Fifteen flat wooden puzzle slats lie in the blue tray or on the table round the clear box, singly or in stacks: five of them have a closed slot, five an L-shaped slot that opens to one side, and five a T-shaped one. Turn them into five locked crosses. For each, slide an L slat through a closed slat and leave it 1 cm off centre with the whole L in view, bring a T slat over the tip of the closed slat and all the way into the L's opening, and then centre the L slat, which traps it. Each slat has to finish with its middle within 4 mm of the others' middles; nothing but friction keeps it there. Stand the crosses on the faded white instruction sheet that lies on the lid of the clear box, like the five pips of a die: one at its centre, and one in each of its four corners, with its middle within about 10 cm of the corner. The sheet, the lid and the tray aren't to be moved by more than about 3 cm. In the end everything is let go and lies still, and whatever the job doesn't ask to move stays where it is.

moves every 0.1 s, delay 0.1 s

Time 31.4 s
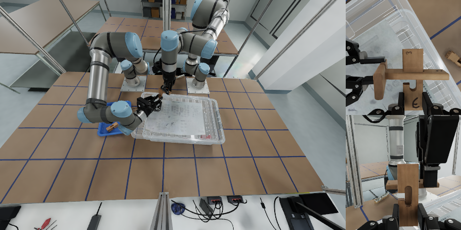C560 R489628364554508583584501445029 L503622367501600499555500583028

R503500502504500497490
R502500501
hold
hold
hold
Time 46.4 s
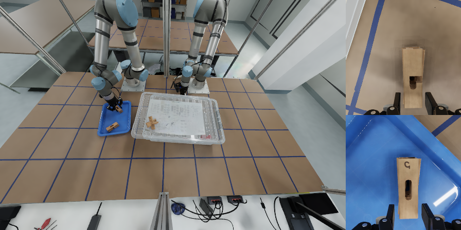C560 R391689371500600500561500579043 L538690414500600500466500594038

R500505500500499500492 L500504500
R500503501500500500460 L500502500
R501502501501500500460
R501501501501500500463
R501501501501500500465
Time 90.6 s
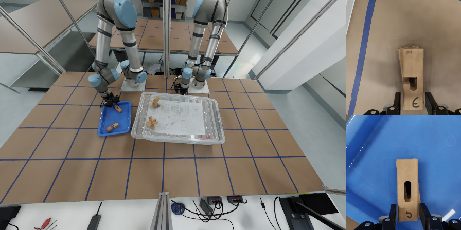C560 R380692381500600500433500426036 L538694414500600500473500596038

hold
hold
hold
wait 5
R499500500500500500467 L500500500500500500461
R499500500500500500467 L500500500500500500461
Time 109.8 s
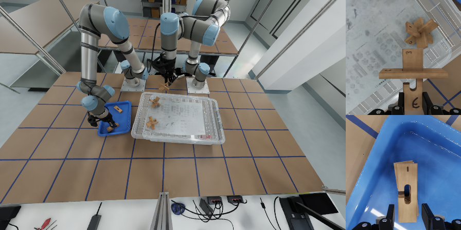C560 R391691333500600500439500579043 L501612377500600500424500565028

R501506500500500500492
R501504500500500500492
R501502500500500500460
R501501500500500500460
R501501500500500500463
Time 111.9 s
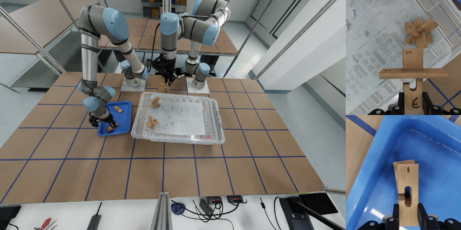C560 R392692334500600500439500579029 L501612377500600500425500566028

R509441500504510497490 L504500494500528500490
R516424501507518496490 L505500492500536500490
R530411503513532494490 L506500490500544499490
R541403506518544493490 L506499489500550499490
R555402509525555495490 L505499488500552499490
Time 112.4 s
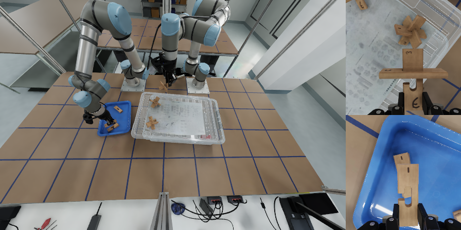C560 R396675334504600506451497587029 L503612375500600500448500586028

R565403511531563498490 L504500488500552500490
R573409513536569504490 L503500487500553500490
R579414515541572509490 L501500486500554500490
R584420517546574517490 L500500486500554500490
R588424518550575523490 L498499487500553500490
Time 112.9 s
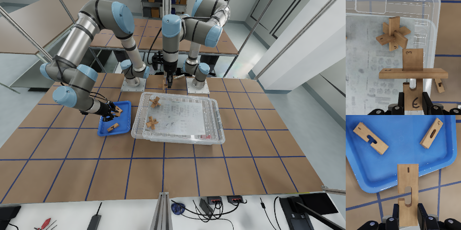C560 R415648337517593531513467593029 L504612371500600500501500600028

R591429520552573531490 L498499488500546500490
R593432521554570537490 L497499490500541500490
R597435524555566545490 L498500492500531500490
R601438526556563550490 L498500494500523500490
R606442532555558555490 L499500496500515500490
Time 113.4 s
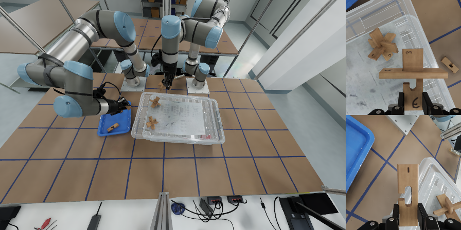C560 R439628342526577559575446538029 L503611368500600500546500589028

R609447537554553558490 L499500497500509500490
R605457543548544555490 L500500498500505500490
R599466547543536550490
R580478544532526539490
R559488538522517527490
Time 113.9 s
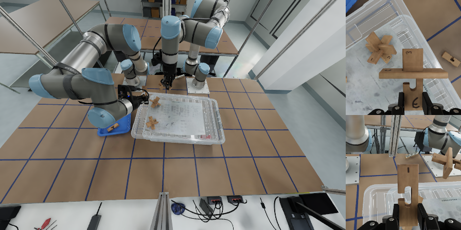C560 R469615353526555580596489476029 L503611367500600500555500583028

R537494526513509516490
R521498516507505509490
R511499509503502504490
R505499504
R502499502
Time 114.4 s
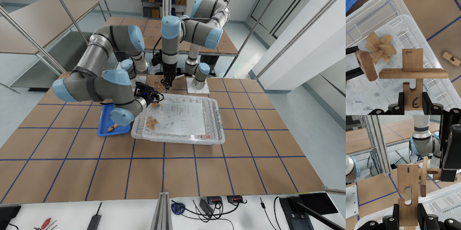C560 R481613360526547584593511465029 L503611367500600500555500583028

R501498501
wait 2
R503498499
R505498498499501501490
R511498497
R515498495498501502490
R516499495
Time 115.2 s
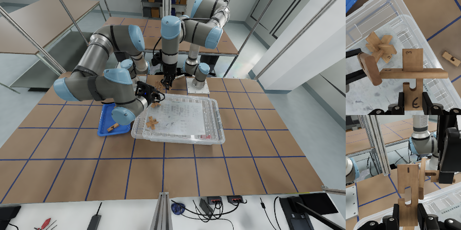C560 R482612360526548584593512465029 L503611367500600500555500583028

R515499495
R513499497
R512499499
R509500501
R507500503
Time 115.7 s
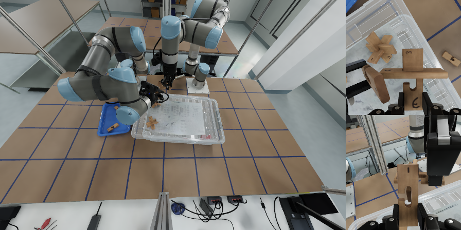C560 R486612359525549583593513464029 L503611367500600500555500583028

R504500504
R501501504
R499501504
R498500503
R497501502499501500490
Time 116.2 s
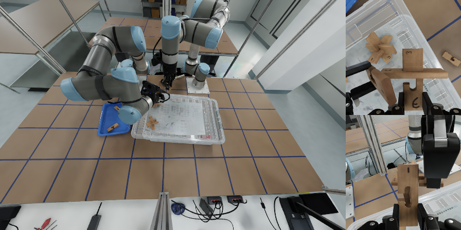C560 R487612360525549583593513464029 L503611367500600500555500583028

R497503502498503499490
R498504501498505498490
R498506501498508496490
R499506501500511493490
R500507501502512491490
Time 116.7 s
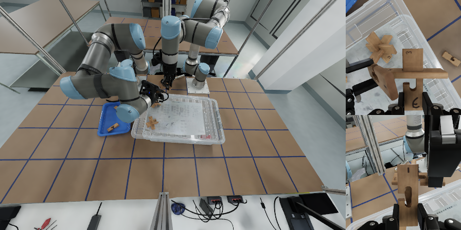C560 R487613361529550582591511461029 L503611367500600500555500583028

R501507501507513487490
R502508501511514485490
R502507501515513483490
R503506502518512482490
R503505503521509483490
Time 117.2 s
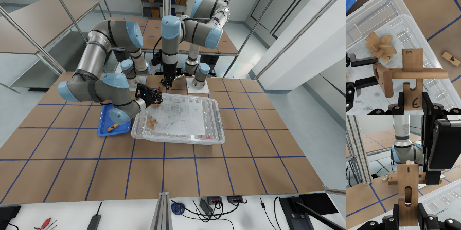C560 R488616362546538580586503450029 L503611367500600500555500583028

R503505503522507483490
R504504504521504485490
R504503504520503486490
R504501505516502489490
R504500505512501492490
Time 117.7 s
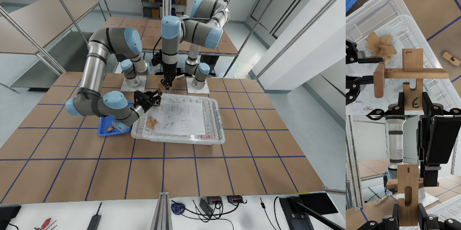C560 R489617363555512583583500445029 L503611367500600500555500583028

R503499504507501495490
R502499502504500497490
hold
hold
hold
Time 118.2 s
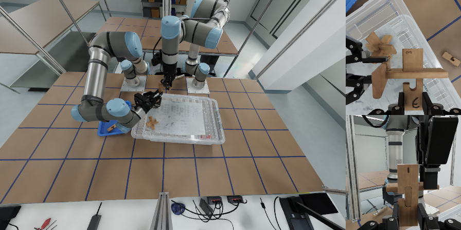C560 R490616364556502583583500444029 L503611367500600500555500583028

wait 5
R501500502
R502500504
R505499506
R507499509
R507498509
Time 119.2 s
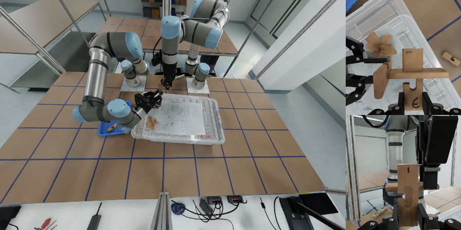C560 R490617365556502583583500444029 L503611367500600500555500583028

R507498509
R507498508
R507498508
R506498508
R505499507
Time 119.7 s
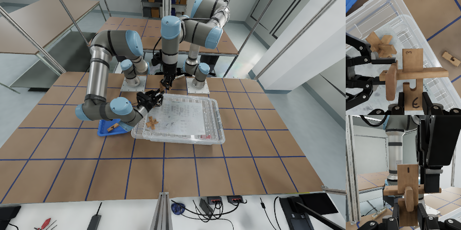C560 R492616367556502583583500444029 L503611367500600500555500583028

R503499506
R502499505
R501499504
R500499503
R500499503
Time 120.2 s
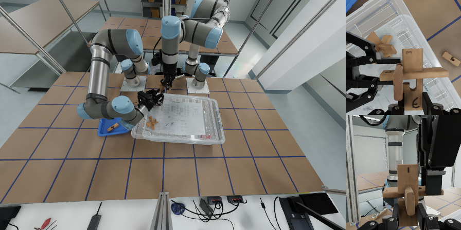C560 R493616369556502583583500444029 L503611367500600500555500583028

R500499503
R501499504
R503499505
R503499504
R502499503
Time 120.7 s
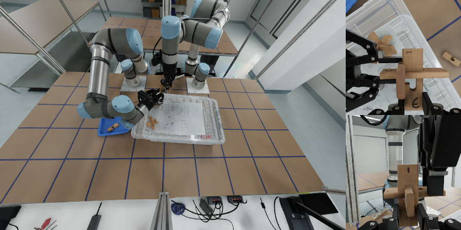C560 R493616370556502583583500444029 L503611367500600500555500583028

R501499502
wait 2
R503500504
R506501506499500499490
R507501508
R507501508
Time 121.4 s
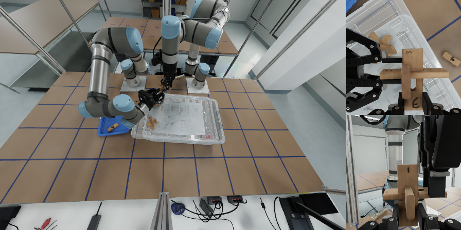C560 R494616371556502583583500444029 L503611367500600500555500583028

R506501507
R505501506
R503501504 L499500501
R502500503 L498500501
R501500501 L496500502
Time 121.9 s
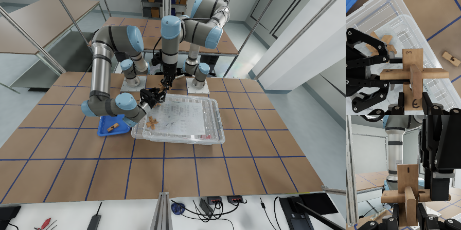C560 R496616373556502583583499444029 L503611367500600500555500583028

R501500500 L495500503
R500500499 L493500503
L493500504
L493500503
L494500503
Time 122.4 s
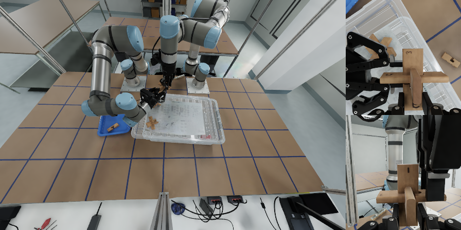C560 R496616373556502583583499444029 L502611368500600500555500583028

L496500502
L497500501
L498500500
hold
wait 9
R500501499501500500514
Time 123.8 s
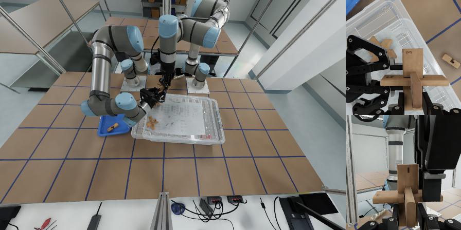C560 R496616373556502583583499444029 L501611369500600500555500583028

R500501499501500500514
R500501499500500500514
R500501499500500500514
R500501499500500500512
hold
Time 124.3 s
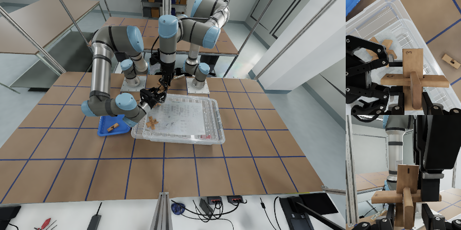C560 R496616373556502583583499444043 L500611369500600500555500583028

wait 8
R498500497
R497500495
R491502487
R487503481
R478504473 L504501496502497500490
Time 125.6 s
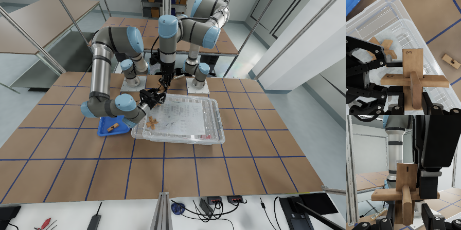C560 R495617372555502583583499445043 L500611369500600500555500583028

R471506467499500499500 L508501491504494500490
R454508464493499496500 L518504479510486502490
R440511463487499493500 L526507468516478504490
R422516467474497487500 L537514455525465508490
R407520472463496483500 L545520445533454512490
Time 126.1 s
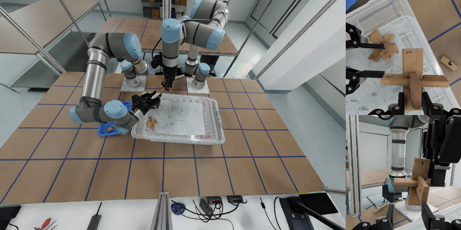C560 R484619362555504583583494445043 L504612365499600507547494588028

R397525481452492479500 L547530443537446518490
R391528490443489477500 L546539444539442523490
R391533498438485479500 L539552451536443527490
R393536504436482481500 L533562457533446529490
R394542511434478486500 L525569467527454527490
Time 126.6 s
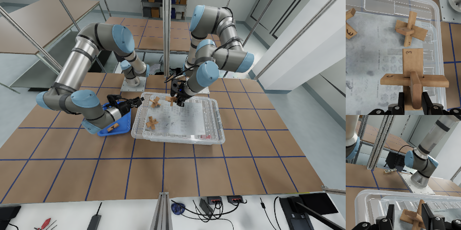C560 R454627356552534578581452466043 L517623349468588534500464593028

R395546515432474490500 L518573474521462525490
R397552520433471496500 L512563483515474518490
R399557523434468502500 L507552490509483513490
R403564525439467509500 L504536495505490508490
R407570527443467515500 L502524498503495504490
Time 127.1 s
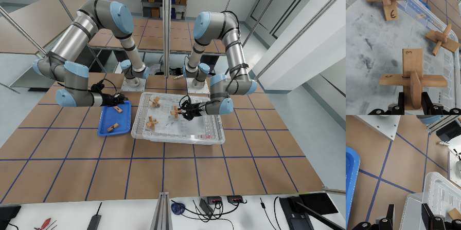C560 R423642361540576551576441528043 L522642341437570534479443580028

R417579526451469520500 L501514499502498502514
R425585526456471523500 L500508500501499501511
R439587523465476522500 L500504500501500500511
R451587520473480521500 L500502500500500500511
R467573515481486516500 L500501500500500500508
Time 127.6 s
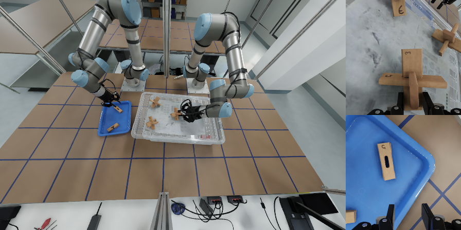C560 R398666368513598513566482573043 L523646341434568533478441578035

R479559511488491512500
R488538507493495507500
R494523505496497504500
R497512503
R499506502
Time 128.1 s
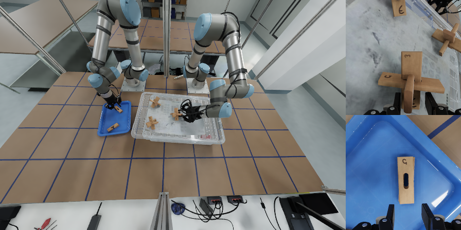C560 R391682371501600500560499580043 L523646341434568533478441578038

R500503501
R500502501
hold
hold
hold
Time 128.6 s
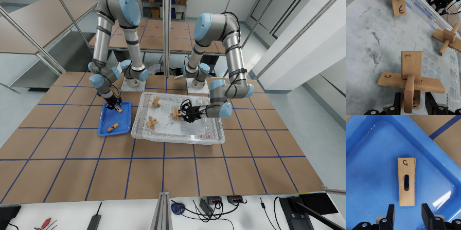C560 R391684371500600499559500581043 L523646341434568533478441578038

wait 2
L502498499
L504496498
L511490495
L517485493
L524479490
L529474488
L532470492
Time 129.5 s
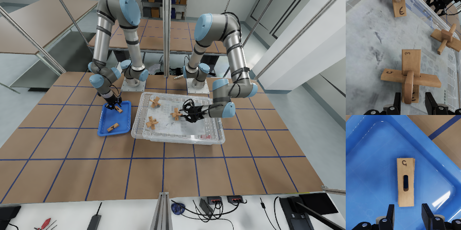C560 R391684371500600500559500581043 L526643339434568533478441578038

L534467497
L534462515499501497500
L534457532499502495500
L529455557498504490500
L524455577497506487500
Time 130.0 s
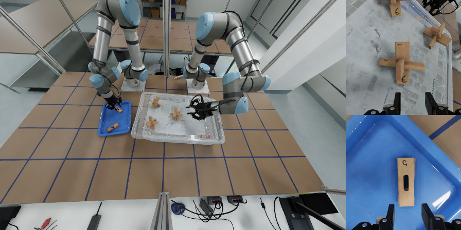C560 R391684371500600500559500581043 L536633341436569533478442578038

L516464594496507483500
L510472605494508480500
L503488610493508477500
L498501612491508476500
L495521608489507475500
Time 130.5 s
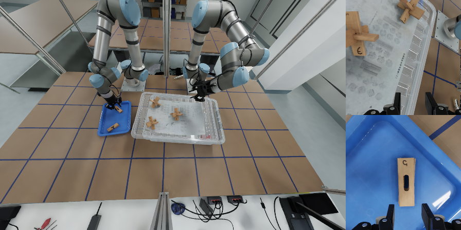C560 R391684371500600500559500581043 L541623369452581534474450582038

L493537604487506475500
L493557593485504475500
L493571584484503476500
L494583568483502478500
L494591556483501480500
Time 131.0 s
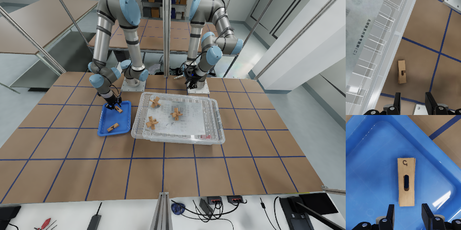C560 R391684371500600500559500581043 L538635399477594525468469589038

L495599543482500483500
L496605534482500485500
L497604525484499488500
L499600519486499490500
L499582513490499493500
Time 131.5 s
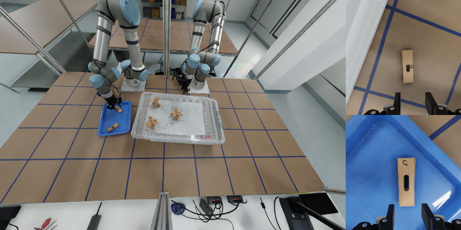C560 R391684371500600500559500581043 L537665411495600507465491593038

L500565509493499495500
L500542506496500497500
L500525503
L500513502
L500506501
